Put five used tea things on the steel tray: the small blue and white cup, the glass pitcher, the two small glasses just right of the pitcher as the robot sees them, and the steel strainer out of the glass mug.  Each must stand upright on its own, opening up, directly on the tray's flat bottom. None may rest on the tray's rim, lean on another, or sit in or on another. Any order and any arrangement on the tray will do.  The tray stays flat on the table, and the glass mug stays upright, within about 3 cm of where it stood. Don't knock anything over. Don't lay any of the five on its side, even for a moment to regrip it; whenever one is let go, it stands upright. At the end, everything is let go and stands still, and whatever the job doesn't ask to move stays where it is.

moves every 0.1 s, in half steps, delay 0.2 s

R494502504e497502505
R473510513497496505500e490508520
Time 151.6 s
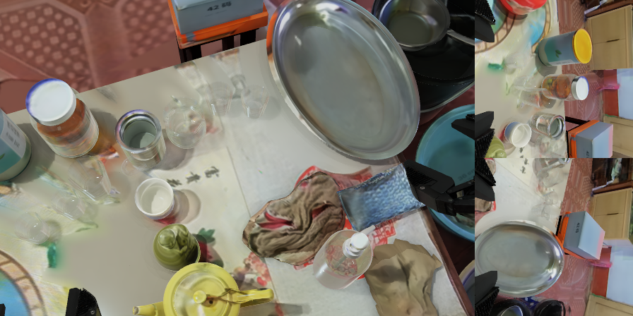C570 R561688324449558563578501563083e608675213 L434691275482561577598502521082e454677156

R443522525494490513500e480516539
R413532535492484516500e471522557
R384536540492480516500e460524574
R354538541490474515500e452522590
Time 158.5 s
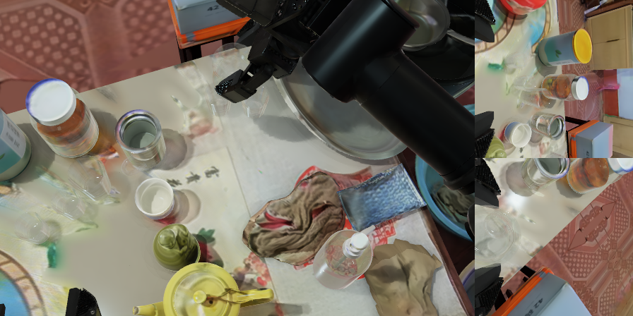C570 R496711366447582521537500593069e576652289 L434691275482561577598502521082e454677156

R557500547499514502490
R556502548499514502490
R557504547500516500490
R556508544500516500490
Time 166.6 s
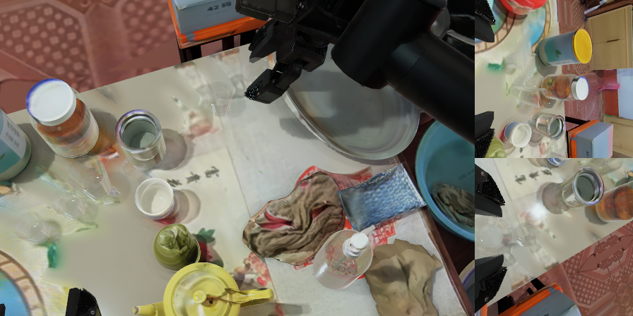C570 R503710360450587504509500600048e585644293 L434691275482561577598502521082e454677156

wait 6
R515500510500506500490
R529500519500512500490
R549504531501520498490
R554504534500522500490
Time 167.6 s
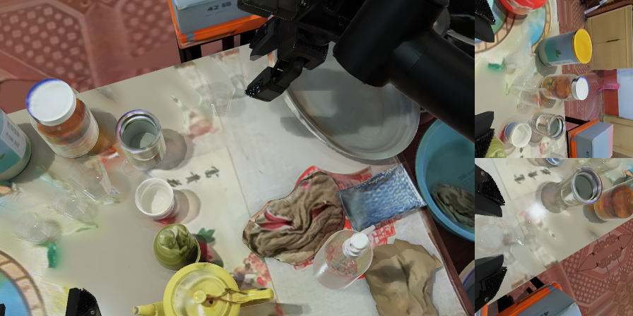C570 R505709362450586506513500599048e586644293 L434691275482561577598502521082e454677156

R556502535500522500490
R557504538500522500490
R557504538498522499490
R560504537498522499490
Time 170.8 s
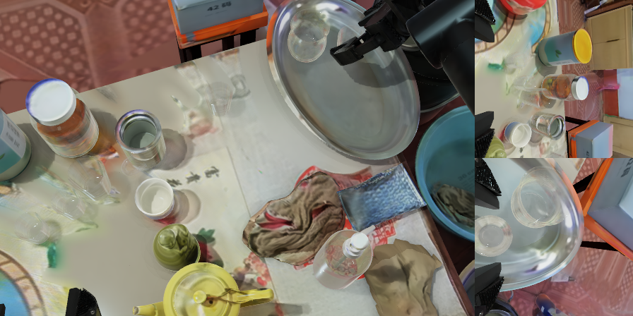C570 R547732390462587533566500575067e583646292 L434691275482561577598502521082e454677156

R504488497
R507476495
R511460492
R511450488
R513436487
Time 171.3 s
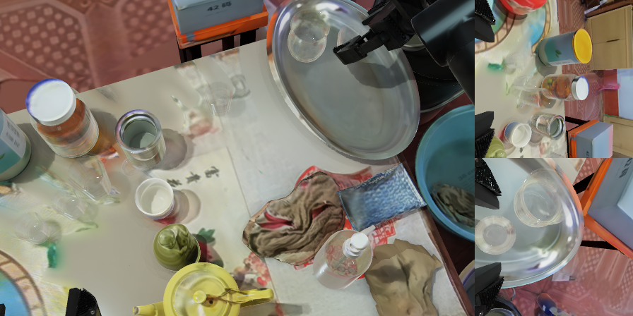C570 R549728389463587532566501575067e587646291 L434691275482561577598502521082e454677156

R516428486
R513430487
R511438488
R504466491
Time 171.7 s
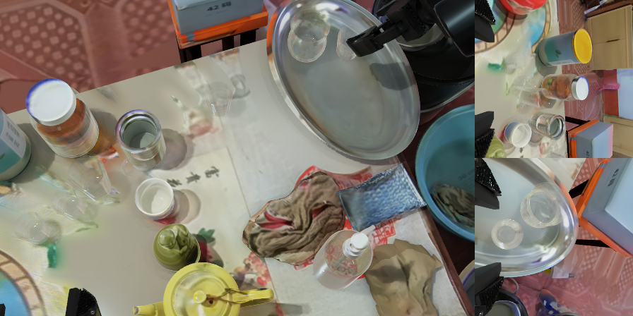C570 R552717386463587533566500575067e595645290 L434691275482561577598502521082e454677156

R499488497
R497502496
hold
hold
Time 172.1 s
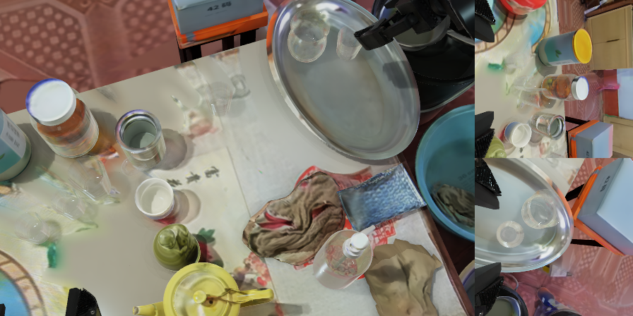C570 R554710385463587533566500575067e599644289 L434691275482561577598502521082e454677156

R487490494
R479480489502498501500
R456488485
R445502479503500504500
R435512474
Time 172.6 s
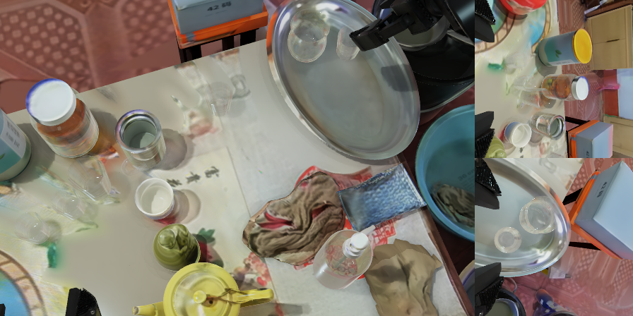C570 R550708384462586533566500575067e599645289 L434691275482561577598502521082e454677156

R439514474
R439514474502498501500
R439514474
R441514475501500503500
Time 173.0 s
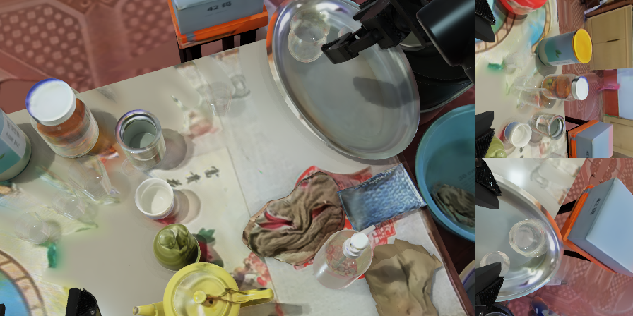C570 R538711379461586534566500576067e595649287 L434691275482561577598502521082e454677156

R438514476
R439516474503500504500
R439514474
R443516476
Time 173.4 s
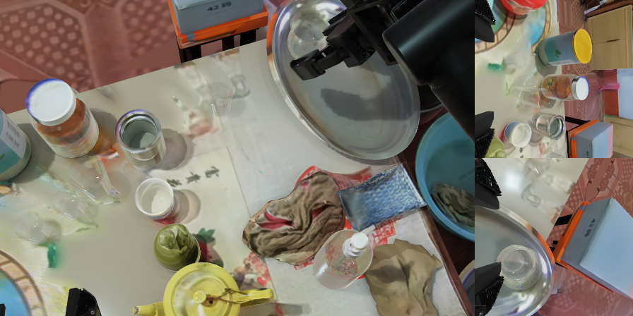C570 R524714373459584535565500576067e588655285 L434691275482561577598502521082e454677156

R440514477501498503500
R440514477
R443516476502500501500
R441514475
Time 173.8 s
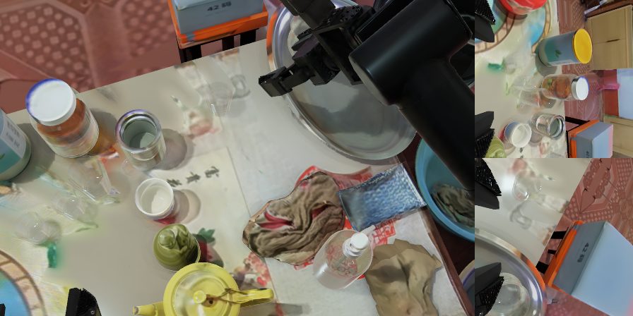C570 R512717368458584535565500576067e581659283 L434691275482561577598502521082e454677156

R447514476501500503500e476510490
R466508487e490504497
R476510490
R471510487
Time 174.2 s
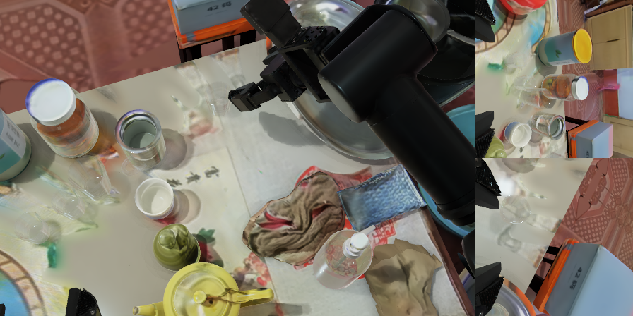C570 R502719364457583536565501576067e575662281 L434691275482561577598502521082e454677156

R467510486
R479510489503500499500
R487506494
R487504494e504496504
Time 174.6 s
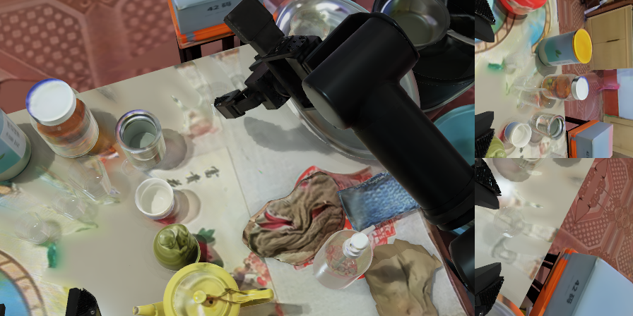C570 R496721362457582537565500576067e572663280 L434691275482561577598502521082e454677156

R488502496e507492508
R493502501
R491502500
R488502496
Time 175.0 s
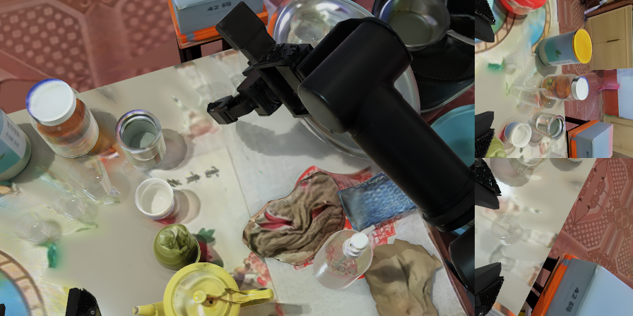C570 R494722360457582537565500576067e572663280 L434691275482561577598502521082e454677156

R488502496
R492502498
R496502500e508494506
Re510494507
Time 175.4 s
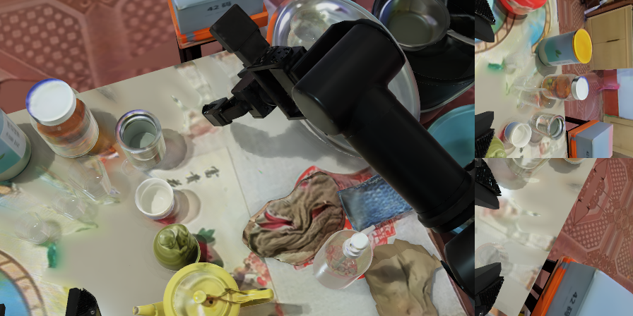C570 R492722359456582537565500576067e571663280 L434691275482561577598502521082e454677156

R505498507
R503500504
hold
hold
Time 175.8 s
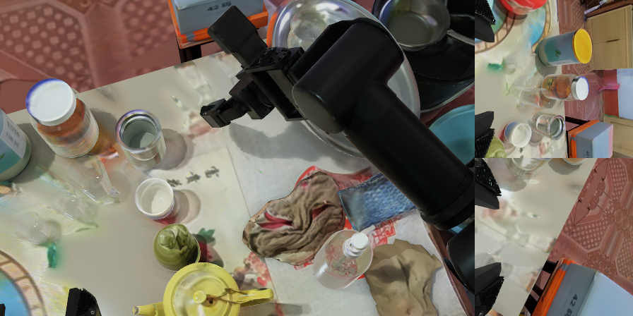C570 R492722359457582537565500576067e572662281 L434691275482561577598502521082e454677156

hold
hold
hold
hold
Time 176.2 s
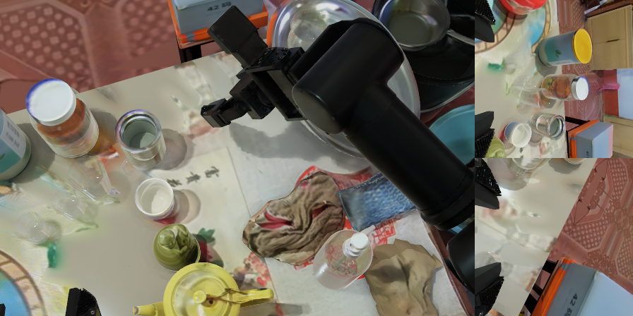C570 R492723359457582537565500576067e573661281 L434691275482561577598502521082e454677156

hold
R513500506499488502500
R524500510499476502500
R539500520503472499500
R533500514503470499500
R522502509502482496500
R519502507499484497500
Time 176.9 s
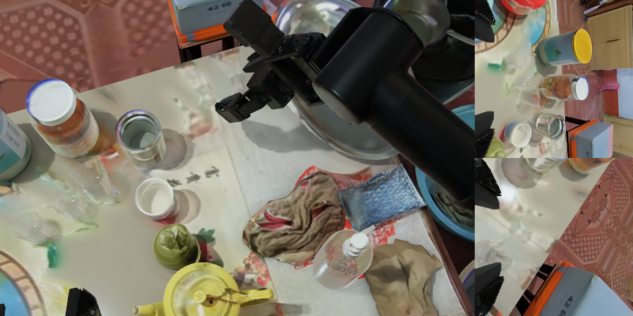C570 R496722361449581529551501586067e580657285 L434691275482561577598502521082e454677156

R513500505500480500500
R527502513501484498500
R515504505500488500500
R513502506501490498500
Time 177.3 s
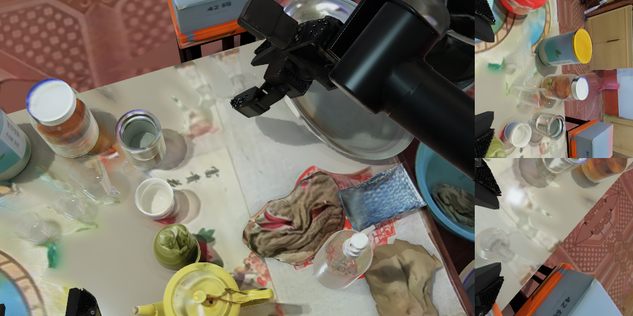C570 R500722363447582522539500592067e584652288 L434691275482561577598502521082e454677156

R512502504501490498500
R511500505500490500500
R513502505500490500500
R513500505500490500500
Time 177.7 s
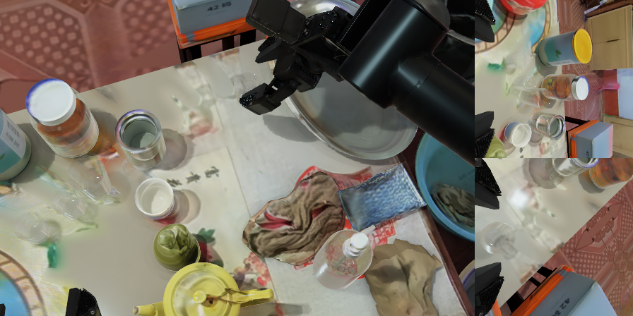C570 R503722364445582518531500595067e586650289 L434691275482561577598502521082e454677156

R508500502498494499500
R504500502
hold
hold
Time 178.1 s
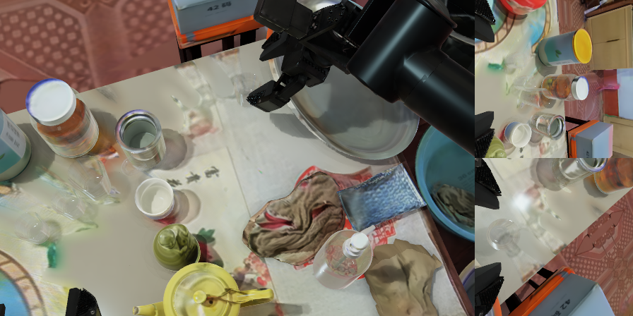C570 R505722365445582515527500596067e586649290 L434691275482561577598502521082e454677156

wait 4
R494512499500500500506
R487522498500500500506
R485534499500500500506
R486542502
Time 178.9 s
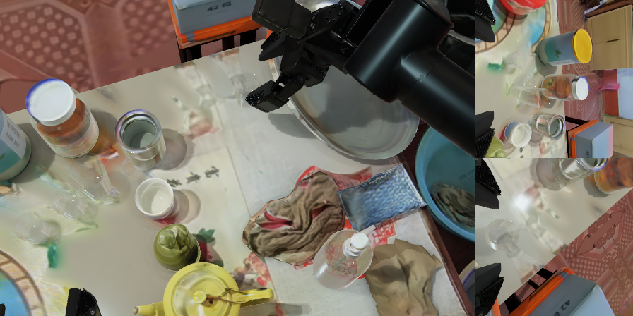C570 R503724365444582515526500597071e584649290 L434691275482561577598502521082e454677156

R487540503
R489534504
R494524504
R496516504
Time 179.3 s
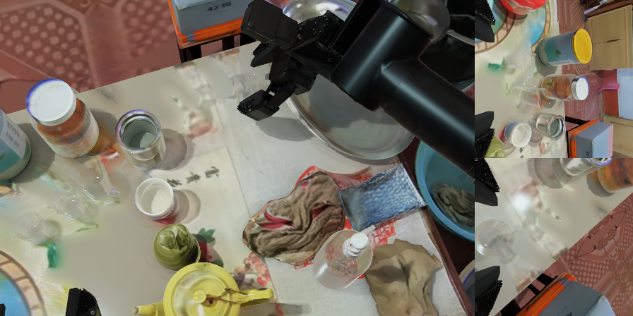C570 R500731365444582514526501597074e579651290 L434691275482561577598502521082e454677156

R497508505
R500502504
R501498503502500501460
R501498503502500501460
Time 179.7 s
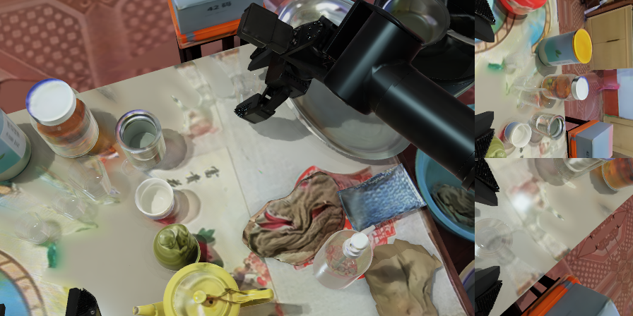C570 R499734365445582515526501596074e577651289 L434691275482561577598502521082e454677156

R502500501500500500466
R502500501500500500482
R502500501500500500488
R500500500500500500488
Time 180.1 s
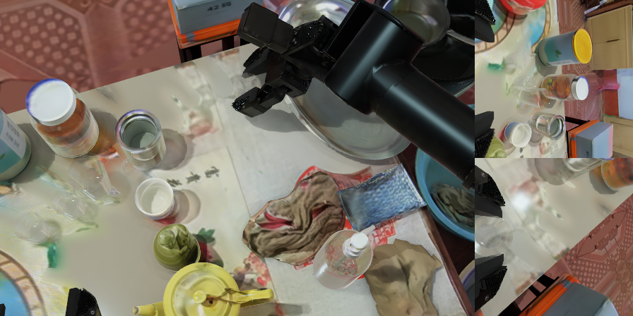C570 R499733366444582515526500597047e577651290 L434691275482561577598502521082e454677156

R500500500500500500488
R500486500
R500472500
R497448501
R494428504
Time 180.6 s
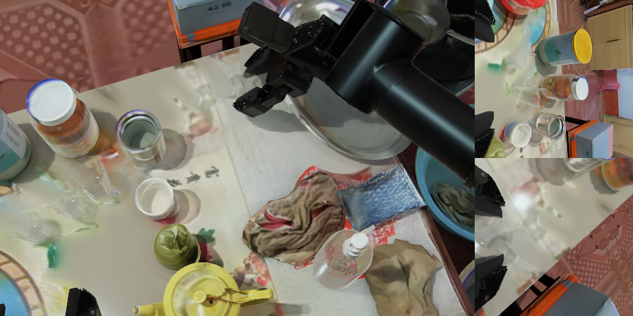C570 R500732365445582515526500596047e579650290 L434691275482561577598502521082e454677156

R493420505
R492422503
R495452502
R495480502
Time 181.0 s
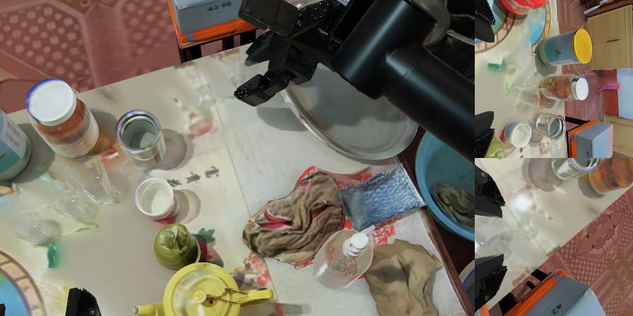C570 R500719365445582515527501596047e582648291 L434691275482561577598502521082e454677156

R498496499
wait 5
R516498504500508500490
R533498505500514500490
R552502508501522498490
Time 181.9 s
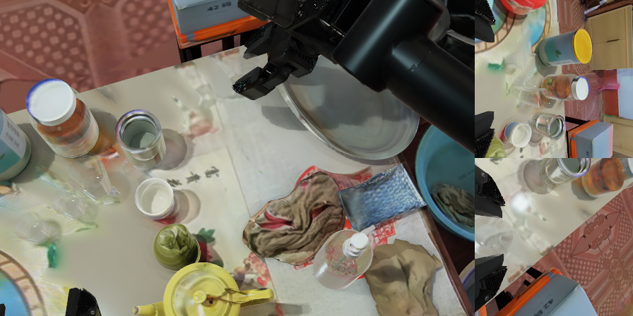C570 R500716366445582516528500596047e585647291 L434691275482561577598502521082e454677156

R557504506500526500490
R560502506500526500490
R562502506500526500490
R560500506500526500490
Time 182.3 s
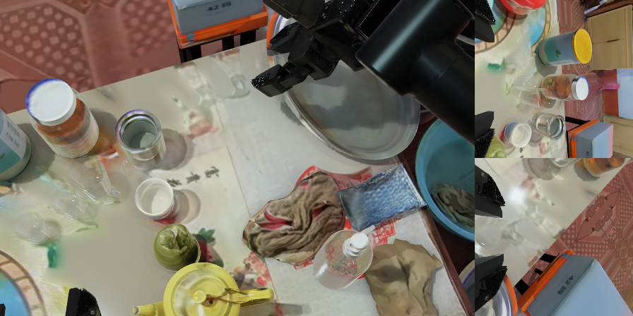C570 R512716368449582525544500590047e591649288 L434691275482561577598502521082e454677156

R562502506500526500490
R560512506499530502490
R557520506499532502490
R542540501500520500490
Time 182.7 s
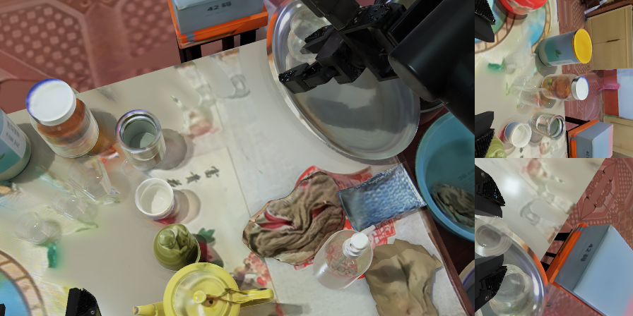C570 R524716370455582535562500579047e597653284 L434691275482561577598502521082e454677156

R529550501500506500490
R516558499
R511560496
R501550494
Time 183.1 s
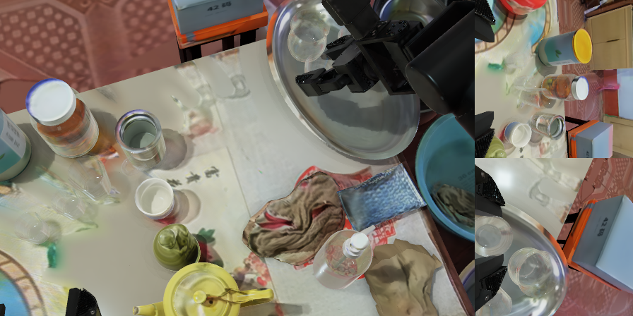C570 R531723371458582539568500573047e598657280 L434691275482561577598502521082e454677156

R501542494
R499522497
R500512496
R499506497
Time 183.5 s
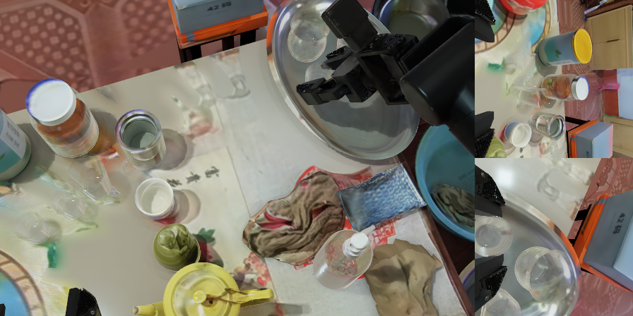C570 R531731370458582539568500573047e597659279 L434691275482561577598502521082e454677156

R499504497
R499504497500500500522
R499504497500500500522
R499504497500500500518
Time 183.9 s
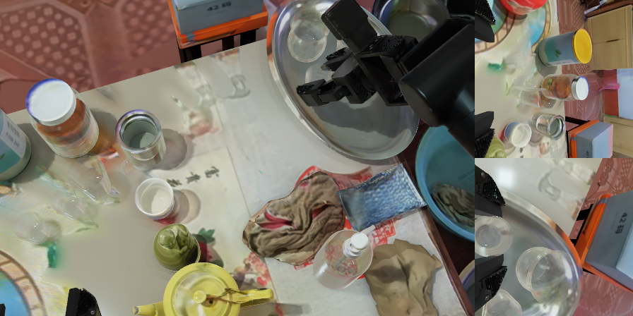C570 R531732370458582539568500573048e597659278 L434691275482561577598502521082e454677156

R500502500500500500508
hold
hold
hold
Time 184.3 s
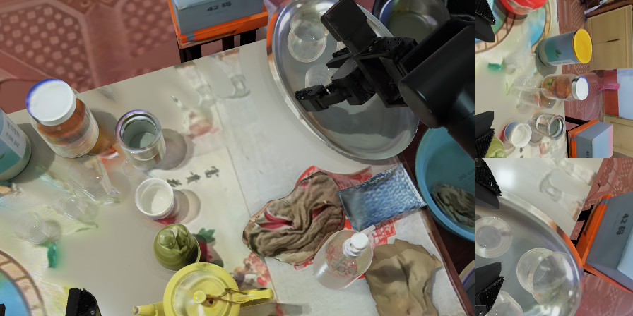C570 R531732370458582539568500573067e597659278 L434691275482561577598502521082e454677156

hold
R504488496
R508476493
R516460490
R518450487
R522436484
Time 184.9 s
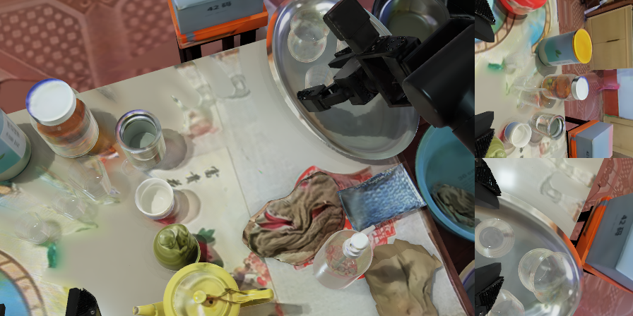C570 R532729369458582539568500573067e599659278 L434691275482561577598502521082e454677156

R523426480
R524428483502500501515
R522436484502500501515
R513464493502500501512
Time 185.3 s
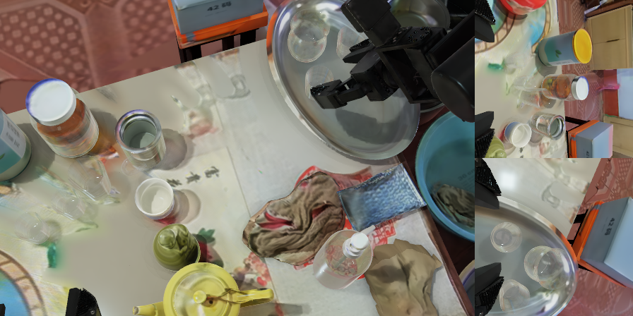C570 R537715364458582539568501573069e606656276 L434691275482561577598502521082e454677156

R504486500502500501506
hold
hold
hold
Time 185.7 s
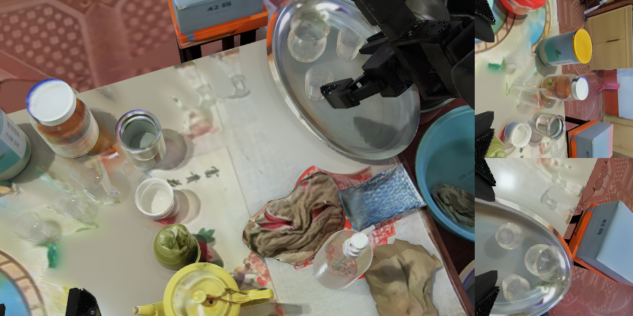C570 R538711363458582539568500573082e608655276 L434691275482561577598502521082e454677156

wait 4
R494502499e495502502
R477506497e489504504
R453510492501500503500e481508506
R428516486501498507500e474510507
R409520481501498507500e464512509
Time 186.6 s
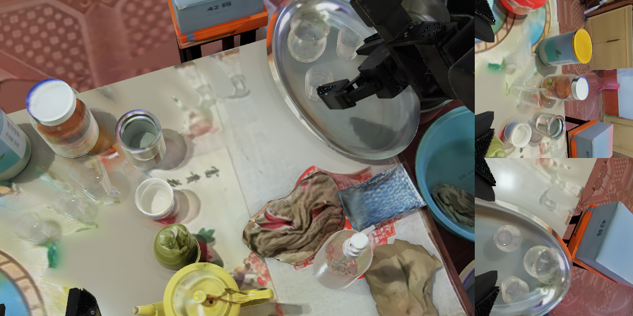C570 R536711363457581540568500573082e607656276 L434691275482561577598502521082e454677156

R394520476499500506500e456514512
R380518467498500508500e449514512
R376516462498502508500e447514511
R374518452498504508500e443512511
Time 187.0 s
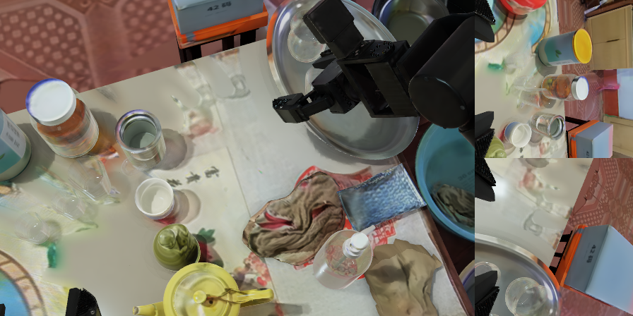C570 R517715358453579540568504573082e599658278 L434691275482561577598502521082e454677156

R375516446497504505500e438510511
R383516439495506502500e434506511
R390512434492508498500e431504512
R403512431491508496500e432500511
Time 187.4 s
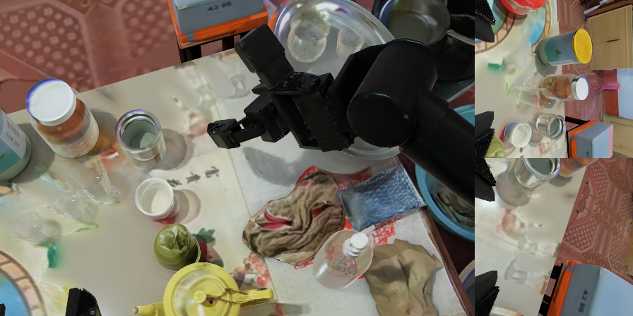C570 R491718348451577540571509570082e588661280 L434691275482561577598502521082e454677156

R417512429493508492500e434498507
R433514428493508487500e437496504
R447514428492508485500e440494503
R459512435493508483500e445492503
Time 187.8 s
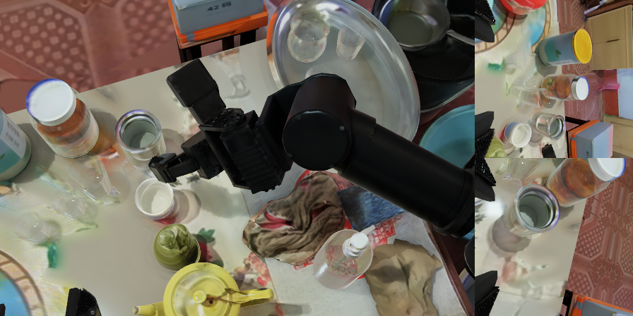C570 R471721332458583538577510563082e573661282 L434691275482561577598502521082e454677156

R472510441495506484500e452492503
R482508451496504485500e460492500
R491508460496504485500e466492501
R493504470497504487500e473494500
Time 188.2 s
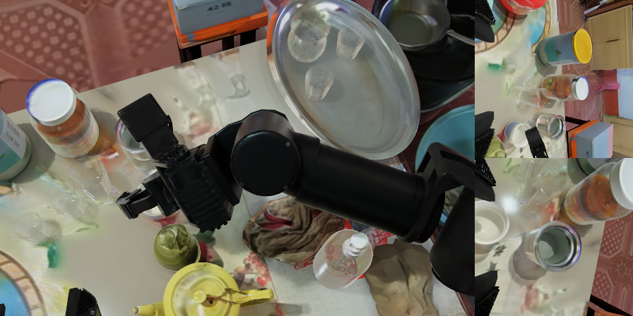C570 R465723319470589535581504558082e563660282 L434691275482561577598502521082e454677156

R496502485499502493500e484496501
R498500495e495498502
hold
hold
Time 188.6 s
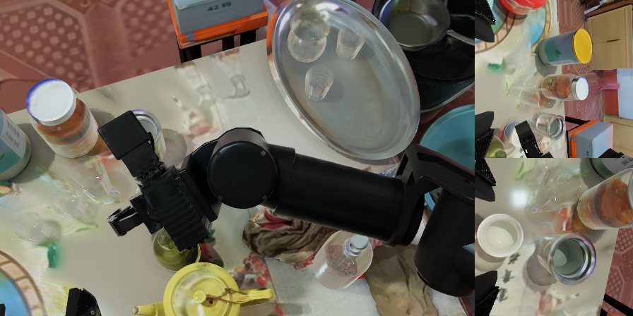C570 R464723315476591534582501557082e559659282 L434691275482561577598502521082e454677156

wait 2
R497516505
R494532508
R495540506
R495540506
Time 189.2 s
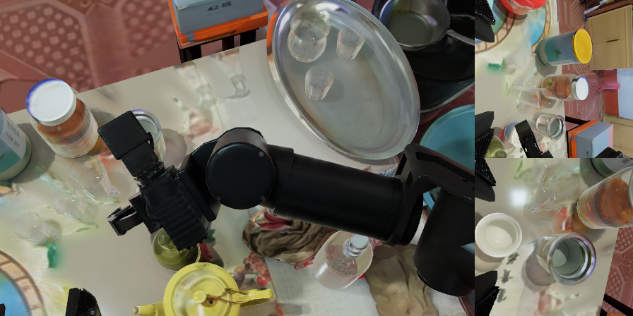C570 R464726316476591535582500557082e559659282 L434691275482561577598502521082e454677156

R495534506e492490507
R498526504e495488511
R500512504
R501506503
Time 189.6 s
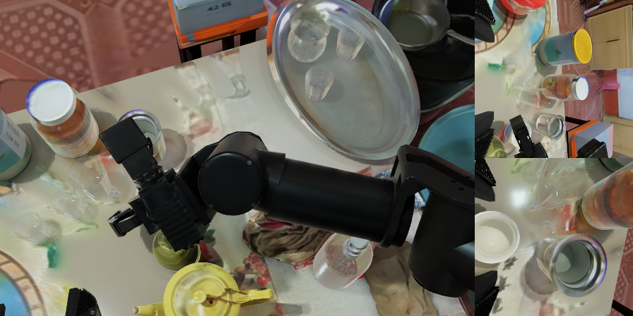C570 R463732317475591534582501557082e557658282 L434691275482561577598502521082e454677156

R499500502500500500467
R498498499500500500467
R498500499500500500470
R498500499500500500483
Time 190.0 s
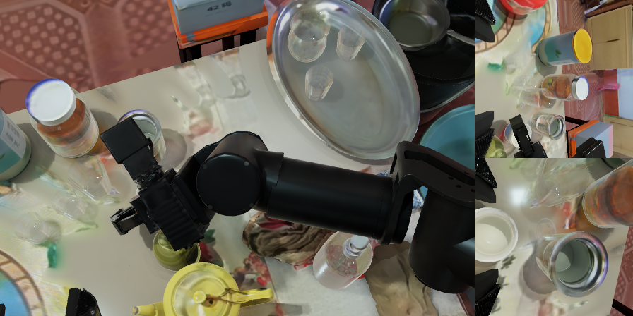C570 R463733317476591534582500557066e557658283 L434691275482561577598502521082e454677156

R499502497500498500489
R501500498500498500489
R500500500500500500489
R500486500
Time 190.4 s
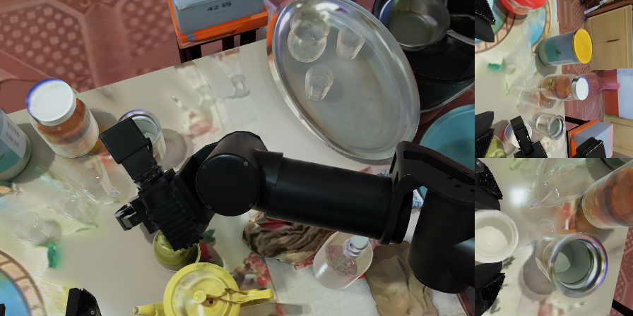C570 R463733317476591534582500557061e557657283 L434691275482561577598502521082e454677156

R500472500
R498446504
R499430506
R496424507
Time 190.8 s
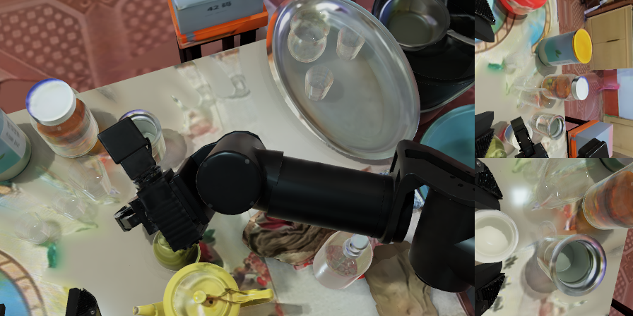C570 R463729316477591534582500557061e557656284 L434691275482561577598502521082e454677156

R496426504e506466528
R496454504e506472523
R498482508
R502502501
